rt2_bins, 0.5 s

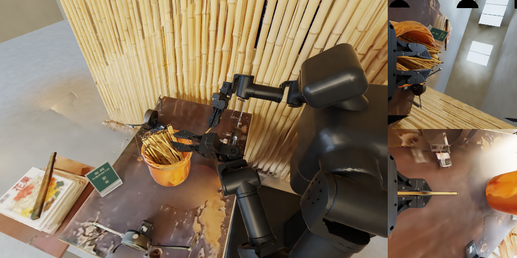R 407 -335 19, 16 48 -86, 95 -31 0, 8. L 486 16 247, 98 -6 -16, -1 -96 29, 28. Camera 251 476 840, 22 -66 -72, -95 -32 0

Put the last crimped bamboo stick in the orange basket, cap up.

0 125 155 158 138 82 112 255 108 94 127 101 136 95 184
